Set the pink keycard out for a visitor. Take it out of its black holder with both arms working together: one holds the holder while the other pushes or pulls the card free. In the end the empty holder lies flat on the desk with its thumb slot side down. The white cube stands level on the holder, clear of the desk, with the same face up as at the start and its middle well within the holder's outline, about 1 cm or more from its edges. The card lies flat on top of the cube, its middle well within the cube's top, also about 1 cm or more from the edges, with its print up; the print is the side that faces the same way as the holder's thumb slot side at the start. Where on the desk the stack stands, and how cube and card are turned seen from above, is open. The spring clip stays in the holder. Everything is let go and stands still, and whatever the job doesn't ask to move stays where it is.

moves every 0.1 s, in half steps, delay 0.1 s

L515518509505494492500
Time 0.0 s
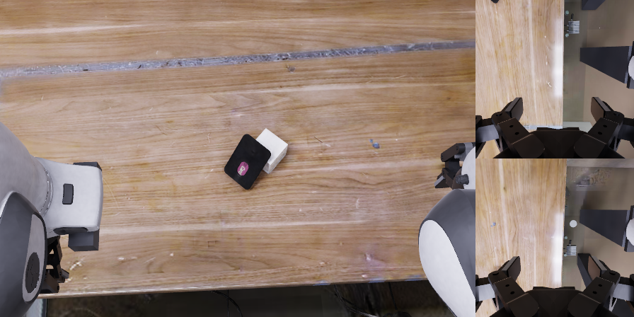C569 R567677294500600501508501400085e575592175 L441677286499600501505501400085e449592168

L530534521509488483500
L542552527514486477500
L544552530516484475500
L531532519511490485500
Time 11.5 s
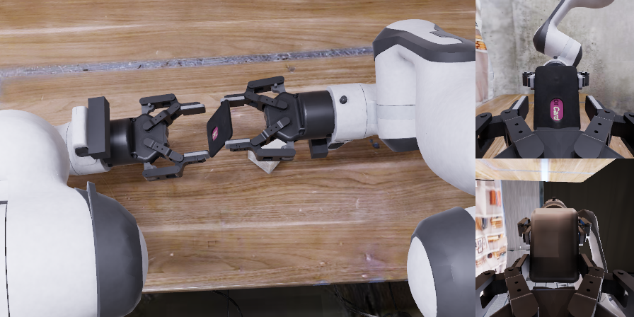C569 R493695337401498489511502401061e559606266 L486699336599489510511502401071e451612266

hold
L500494522
L499490542
L504488550500498502500
L509494543
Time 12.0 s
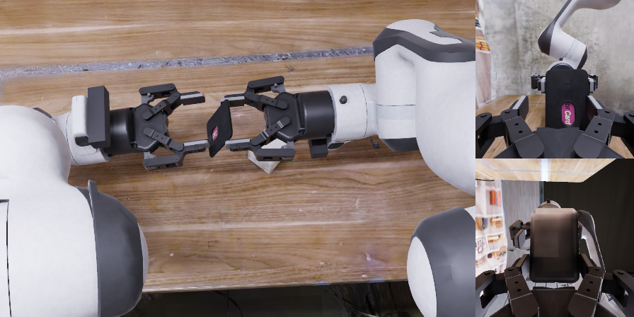C569 R493695337401498489511502401061e559606266 L486698342599489511511502401071e451613266

L512500521
L511504509
L510510501
L510510501
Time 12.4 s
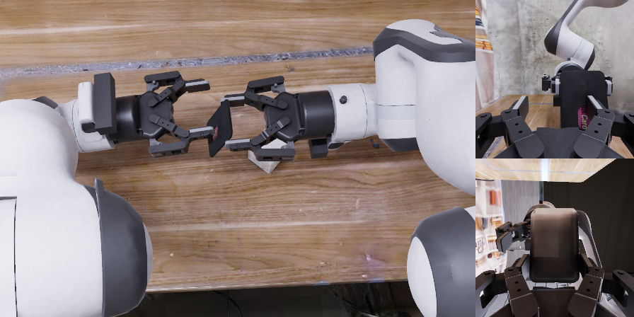C569 R493695337401498489511502401061e559606266 L488698346599489512512502401071e452615267

L504514500
L498518502
L492520501
L492520499
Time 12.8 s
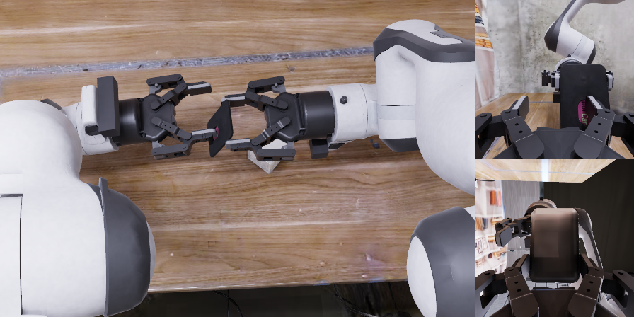C569 R493695337401498489511502401061e559606266 L488700346599490512512502401071e452616268

L494516500
L496514500
L494506500
L490500497
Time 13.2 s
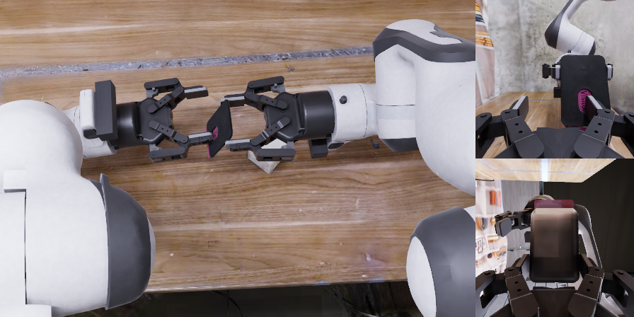C569 R493695337401498489511503401061e559606266 L487703346599489512512502401071e452618270

L490486497
L494472498
L510468499
L522476500
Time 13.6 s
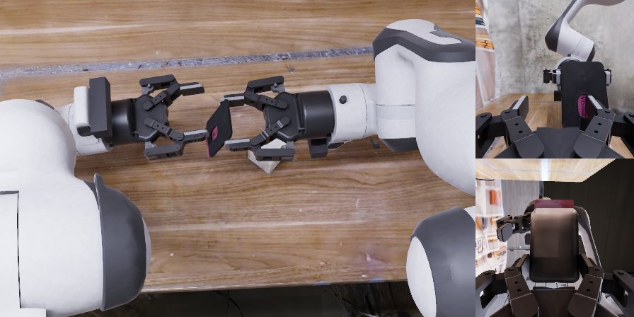C569 R493694337401498489511503401061e559606266 L485700346599489512512502401071e451617269

L522498498
L514506501
L500514500
L494518500e489510509
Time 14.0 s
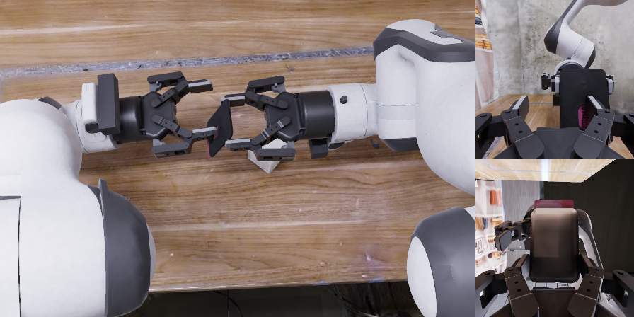C569 R493695337401498489511502401061e559606266 L489699346599489512512502401071e452615268

L492520499e487512511
L492520499
L496518500
L498516500
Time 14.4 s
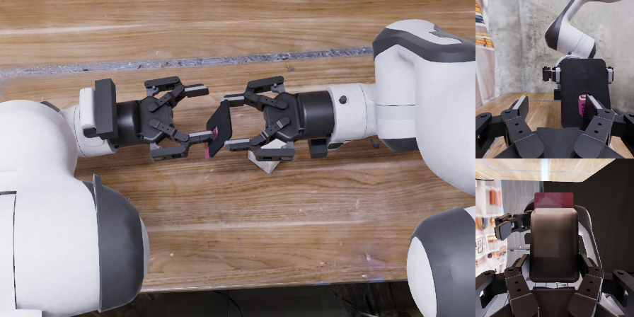C569 R493695337401498489511502401061e559606266 L487702346599489512512502401071e451617269

L492508499
L488500497
L481506492
L475516484
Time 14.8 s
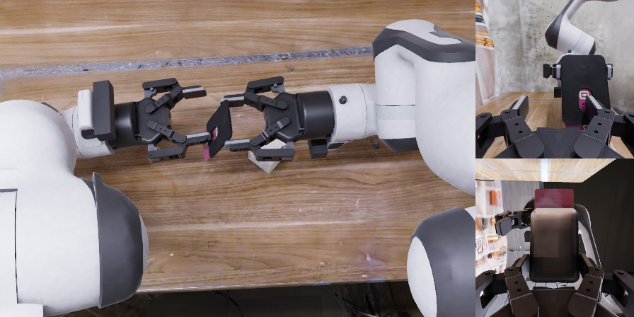C569 R493695337401498489511502401061e559606266 L485703346599489512512502401071e450618270

L476530474
L482536470
L490530477
L493522481
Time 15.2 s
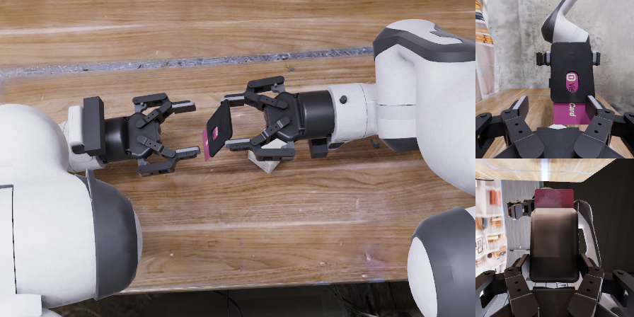C569 R493694337401498489511503401061e559606266 L481709341599489512512502401071e449621272

L493518483
L493518483
L495514488
L497512490
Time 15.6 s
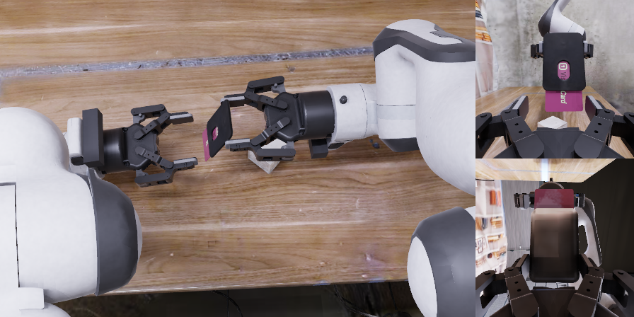C569 R493695337401498489511502401061e559606266 L480713338599489512512502401071e448622273

L497510490
L497512488
L497512488
L497508492
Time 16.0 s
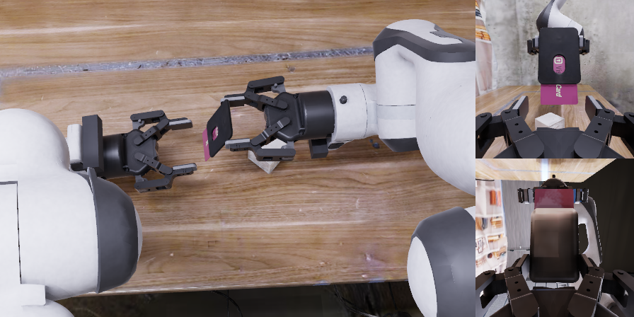C569 R493695337401498489511502401061e559606266 L480715337599489512512502401071e448623274

L498504496
hold
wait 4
L508500501500500500492
L518500501500500502492
